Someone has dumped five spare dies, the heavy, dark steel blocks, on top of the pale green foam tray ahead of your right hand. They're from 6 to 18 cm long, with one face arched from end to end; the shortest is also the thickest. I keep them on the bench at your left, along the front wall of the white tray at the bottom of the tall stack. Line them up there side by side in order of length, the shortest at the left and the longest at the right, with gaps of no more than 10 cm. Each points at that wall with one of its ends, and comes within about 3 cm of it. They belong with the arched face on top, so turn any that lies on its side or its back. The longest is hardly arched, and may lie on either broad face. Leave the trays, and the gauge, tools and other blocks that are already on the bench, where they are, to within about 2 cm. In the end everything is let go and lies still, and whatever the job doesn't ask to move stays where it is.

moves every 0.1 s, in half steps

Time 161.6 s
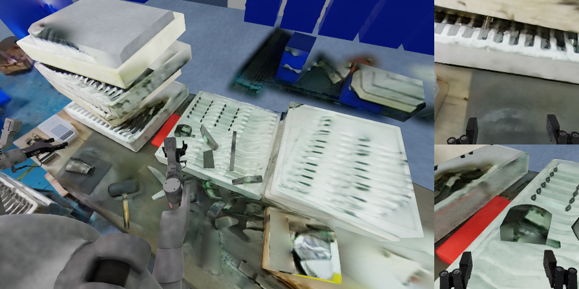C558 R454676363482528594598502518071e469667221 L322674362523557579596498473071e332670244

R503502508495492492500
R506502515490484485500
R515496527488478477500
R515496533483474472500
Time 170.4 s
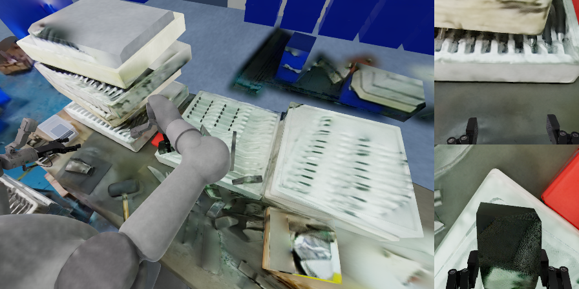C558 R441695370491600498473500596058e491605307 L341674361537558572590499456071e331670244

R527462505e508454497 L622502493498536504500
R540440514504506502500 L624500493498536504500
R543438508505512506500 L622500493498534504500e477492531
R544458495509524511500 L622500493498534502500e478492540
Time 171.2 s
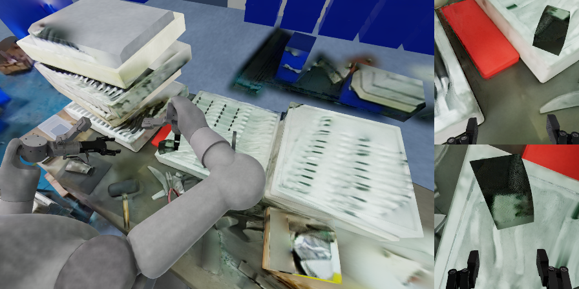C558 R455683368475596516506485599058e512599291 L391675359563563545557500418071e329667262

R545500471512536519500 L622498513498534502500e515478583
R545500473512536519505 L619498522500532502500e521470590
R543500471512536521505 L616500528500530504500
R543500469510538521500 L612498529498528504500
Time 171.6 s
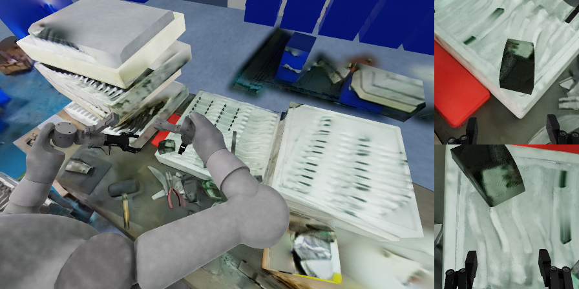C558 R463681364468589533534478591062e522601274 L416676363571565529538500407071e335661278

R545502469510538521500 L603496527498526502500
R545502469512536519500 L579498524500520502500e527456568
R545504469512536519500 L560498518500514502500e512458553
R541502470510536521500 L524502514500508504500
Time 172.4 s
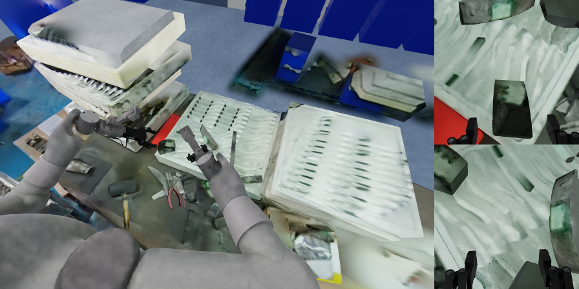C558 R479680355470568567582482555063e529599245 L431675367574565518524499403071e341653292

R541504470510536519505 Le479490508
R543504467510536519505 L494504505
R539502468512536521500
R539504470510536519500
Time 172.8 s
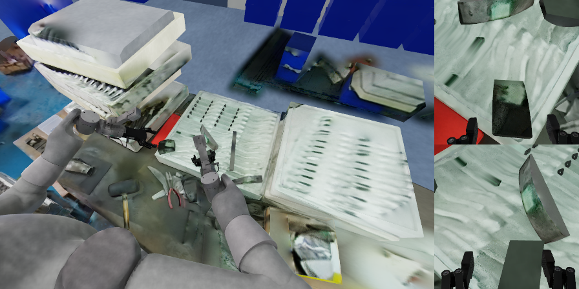C558 R488679350481557580595491529068e529596237 L431675367573566518524500403071e339652293

R535504470508534519500
R528502477508526515500
R522504480505520512500e500486498 Le484494504
R511502489503510506500e500488504 Le486494503
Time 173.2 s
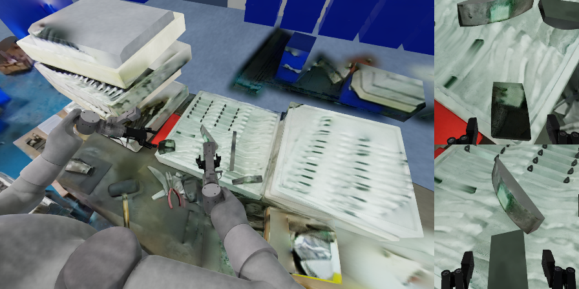C558 R493678347490550586599500512068e528594235 L431675367573565518524500403071e338651293

R501510488 L496502500
R499506494
hold
hold
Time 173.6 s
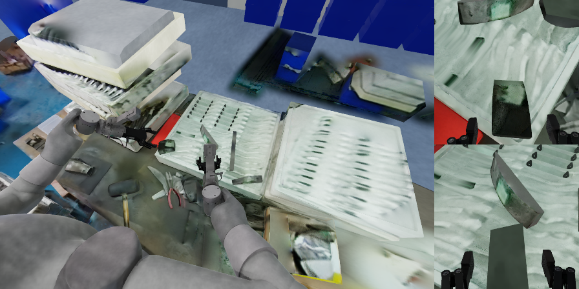C558 R493679346490551586599500512068e528593235 L431675367573566518524499403071e338651294

hold
hold
hold
hold
R499514512 L514514503
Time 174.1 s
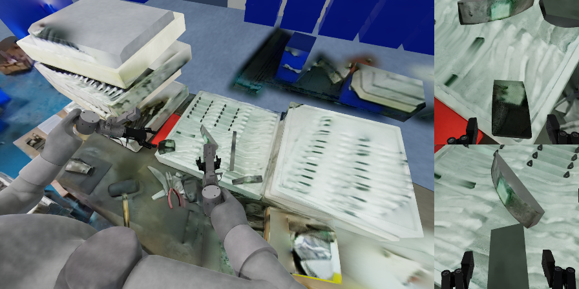C558 R493680347490551586599500512068e528594236 L431676367573566518525500403071e338651294

R497526524498500500500 L527528507
R492544537494500503500 L541542508500498500500
R493552545494500503500 L547552509
R493532531 L532536501
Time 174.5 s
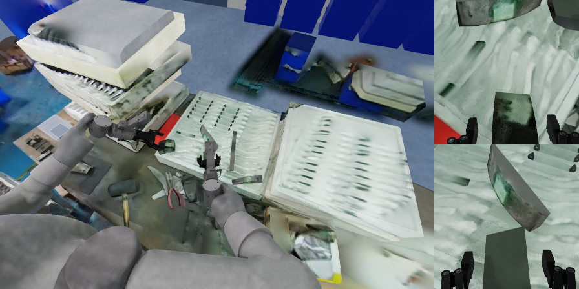C558 R493688353490553584599501511068e529599245 L439683369573566520526500403071e344651294

R492526523 L520530502e511494507
R497536524498500500500 L521536506e511492509
R496540519 L519540504
R495534513 L514534501
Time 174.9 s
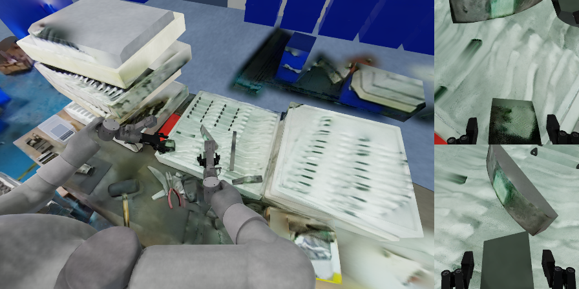C558 R492694357490553584599501511068e529603251 L442690370573566519526500403071e347651295

R496522504498500502460 L508518501498500500460
R498510500498500502460 L504508500498500500460
R500502500500500500460 L502500500500500500460
R500502500500500500460 L500500500500500500460
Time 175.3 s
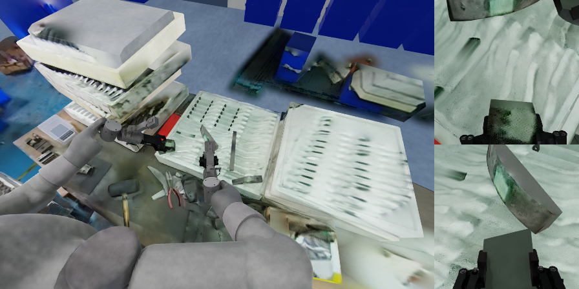C558 R492695358489554584599502511040e529604253 L443692370573566519526499403040e348650295

R500502500500500500460 L500500500500500500461
R500502500500500500460 L500500500500500500461
L500500500500500500461
R500486500 L500484500
R500470500 L500468500
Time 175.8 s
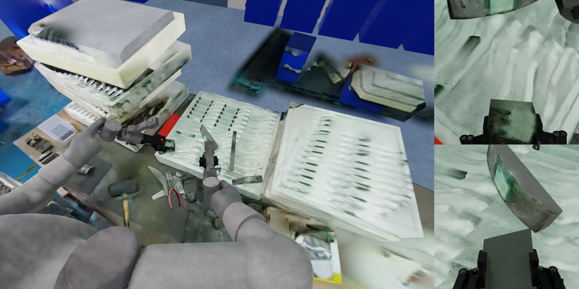C558 R492695357489555583599502511040e529603251 L442692370572567519527498404040e347650295

R500436502 L502436502
R499404512 L508404503504502496490e481472526
R500402520508500501490 L515398507507504493490e483470528
R502420516508500501490 L511416507508504497490
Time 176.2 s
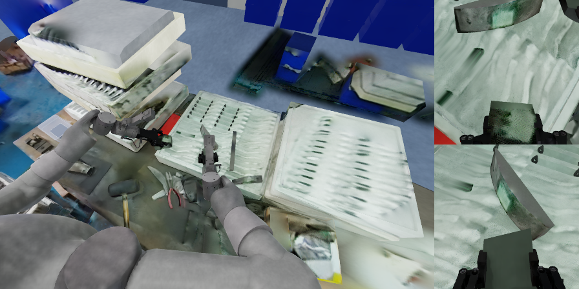C558 R492683356489556582599502512040e529599245 L442680370571568519527498404040e344647298

R501448512506502499490 L508450501
R501468512506502499490 L510468501504502496490
R499480512 L508478501
R499480512506500501490 L508478501
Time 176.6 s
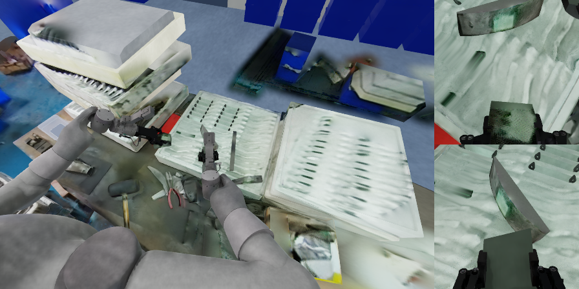C558 R492681356490556582599502511040e529598243 L442677370571568519527499404040e344646299

R499480510 L510478501504502496490
R499482510 L510478501504502496490
R499486508 L508480501
R499490506 L506484501
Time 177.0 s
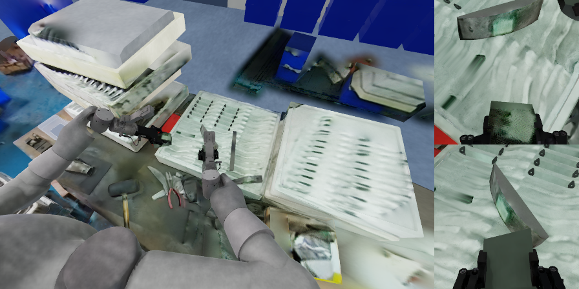C558 R492679357490554583599502511040e529598242 L442676370572567519526499403040e344646299

R498494502 L504490502
L502496500
hold
hold
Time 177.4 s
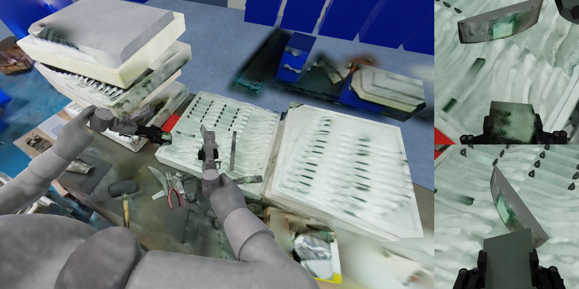C558 R492678357490554584599502511040e529598242 L443675370572566519526500403040e343646299

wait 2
L475504493500496500490
L452510483500492500490
L415522473498488500490
L394526465498484500490
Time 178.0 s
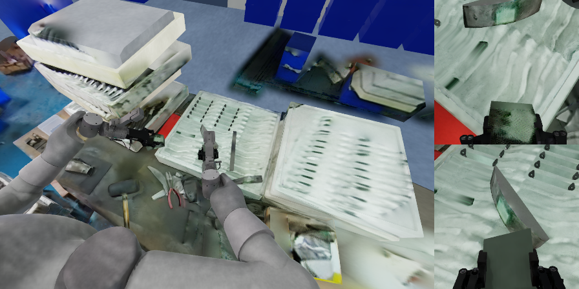C558 R492678357490554584599502511040e529598242 L431676366572566524532500405040e334651292

L384528464498482500490
L385528462498482500490
L386528468498482502490
L385528476498482502490
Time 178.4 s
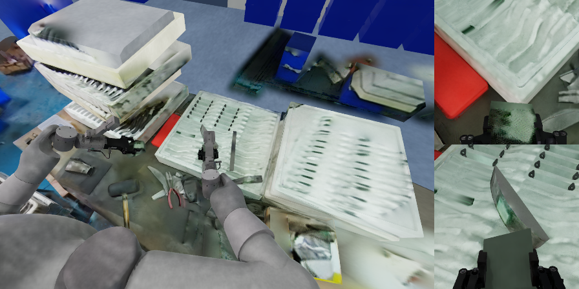C558 R492678357490554584599502511040e529598242 L408680360568566533544500410040e319657277

L386528490500480502490
L388530502500480500490
L389530516498480500490
L388530526498480502490
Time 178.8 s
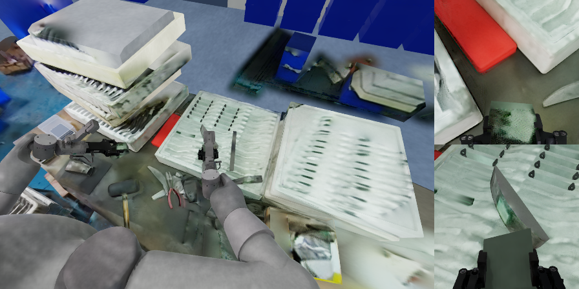C558 R492678357490554584599502511040e529598242 L386685362563565542556500417040e309657266

L390530540500478502490
L388532548498478502490
L391532554498478500490
L390530560500478500490e500498502
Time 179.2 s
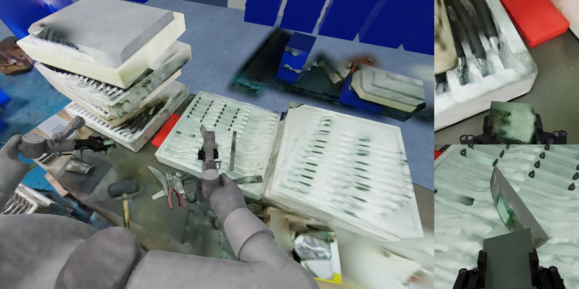C558 R492678357490554584599502511040e529598242 L364690372556565551568500426040e306656263

L390528562500476502490
L392528560498476500490
L394526561500478500490
L392524562500478502490
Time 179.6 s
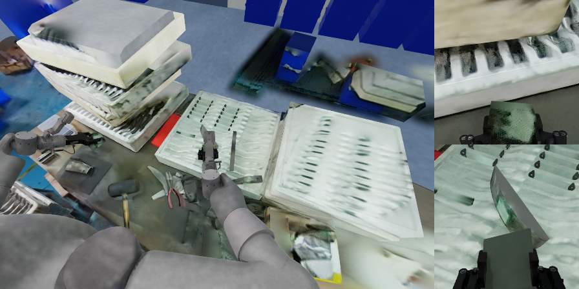C558 R492678357490554584599502511040e529598242 L343696384547566559579500438040e306655267

L392522562500478502490
L390522562500478500490
L396522559500478500490
L401520555500480502490
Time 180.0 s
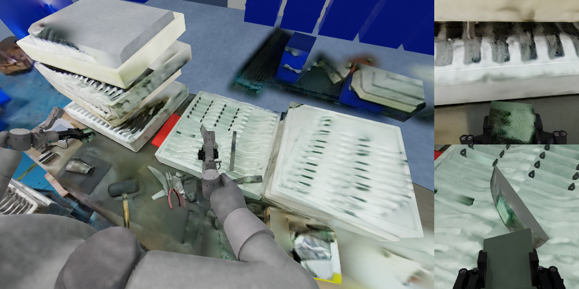C558 R492678357490554584599502511040e529598242 L322701396537566566587500451040e307652274

L426512542500484502490
L443508532500488500490
L472504517
L486500505
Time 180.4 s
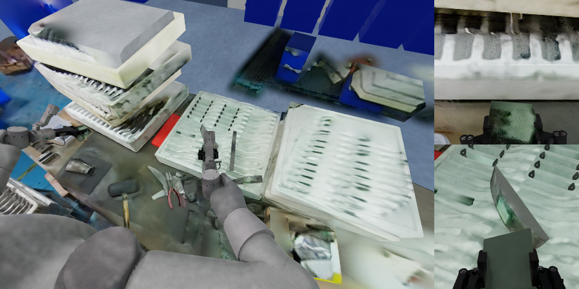C558 R492678357490554584599502511040e529598242 L313703402533565568590499457040e308649280

L496498500
L496500498
L496500498
L496500498
hold
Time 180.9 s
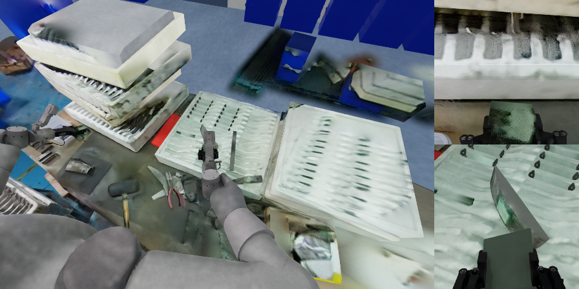C558 R492678357490554584599502511040e529598242 L313703402533565568590500457040e308648281

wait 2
R478494500501498510490 L503516510502504500490
R456486501502498522490 L508532517502508500490
R430478499506496534490 L510540515500506500490
R415476497506494540490 L509536513502504500490
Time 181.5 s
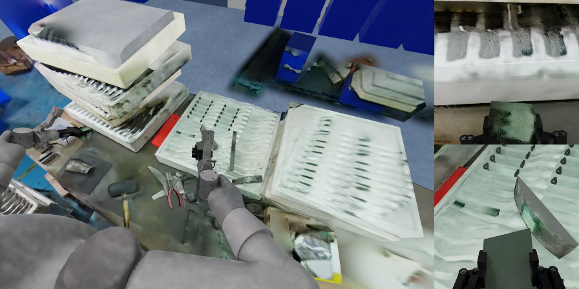C558 R482674358479548585597520513040e529598243 L314709404535564568588501453040e311646286

R409478493506494542490 L505530510
R409478493505496544490 L505526506
R407480492505494544490 L502514502498500498514
R405480492505492544490 L502504502500500498513
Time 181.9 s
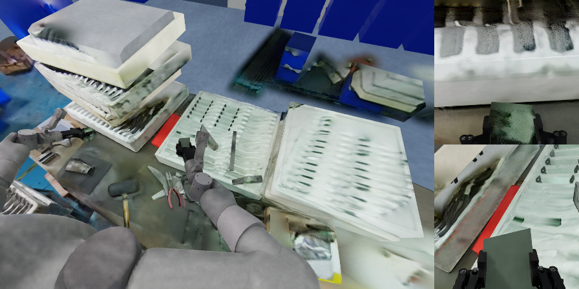C558 R464667358464534587586548517040e529600248 L314711406537563569588501452045e313645289

R405482492505494544490 L502502500500500500511
R403480492505494544490 L498526484492498501500
R400480488505492544490 L494508477492498501500
R402480488504492542490 L489486471494498501500
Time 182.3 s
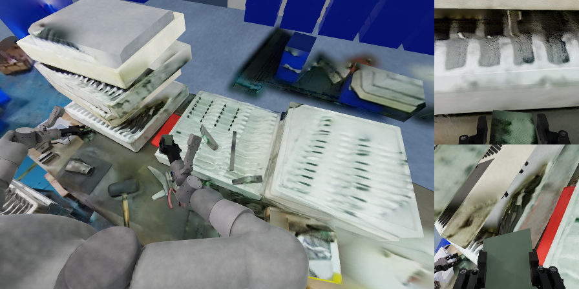C558 R446661358454516587566572522040e527606257 L314707406536563569588501452052e311645287

R400480488504492542490 L488456465496500498500
R400478490505492544490e477564549 L494446460494500497500
R400476490507492544490e471574545 L511450455493502489500
R404482488505492546490 L533458450492504481500
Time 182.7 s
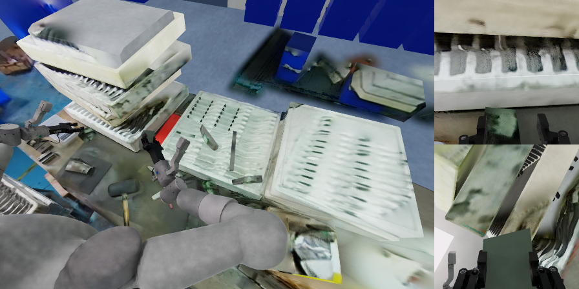C558 R429655357449495586540587529040e523618267 L316694399542561567587494451052e305648278

R404488486503492544490 L555470444489504471500
R406478490506492542490 L570476442486504463500
R420482488504492534490 L578482440484506461500
R437486491503494528490e460570502 L580480441486506461500
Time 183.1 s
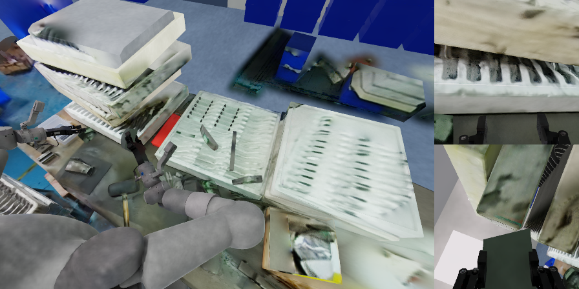C558 R413650357450479584516593533040e514631274 L331685389560552561580468449052e305652271

R463494492502496516490e477550488 L580480441486506461505e529536469
R483504490499498506490 L580480441484506461505e535538470
R493508491 L581478443484504459505
R493498493 L581476443486506459500
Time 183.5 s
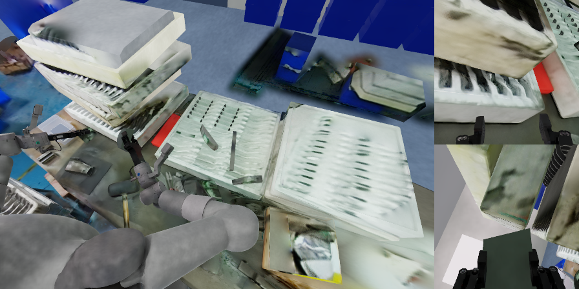C558 R411651357451477584512594533040e512636273 L347677378576537554564443449057e312659266

R491498493 L582478441486506459500
R491498493 L580478441484506459500
R493496495e499512486 L581478443484506459500
R496498496e500512484 L581476443486506459500
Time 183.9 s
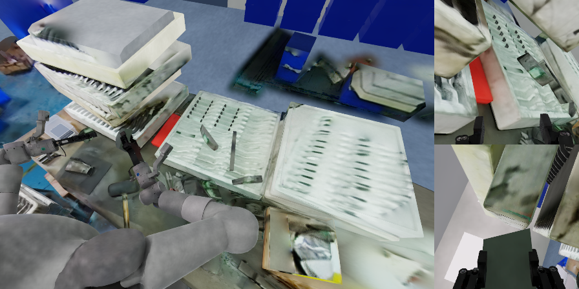C558 R410650356450476583512593534040e512637272 L364668368586516548541423452057e321665259

L583478443486506459500
L583478443484506461500
L583476443484506459506e558520454
L583474443484506459506e555516452
